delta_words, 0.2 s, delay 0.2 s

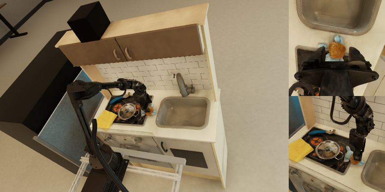R -251 712 608, 1 100 2, -15 2 -99, 50. Camera 840, -26 70 66, 94 35 0

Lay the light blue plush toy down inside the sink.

R left 4 down 34 near 3 tipnear 1 cw 1 tipleft 1
